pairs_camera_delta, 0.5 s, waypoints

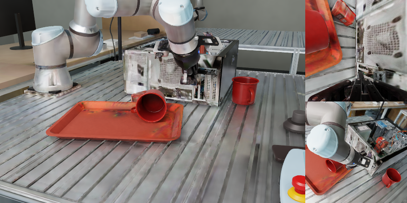R 128 -65 927, 25 52 82, 28 -85 45, 0. Camera 352, 0 -94 -34

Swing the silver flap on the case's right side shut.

position x=+4 y=-52 z=-5 rotation rx=+0.2 ry=+0.1 rz=+0.1 grip=-1
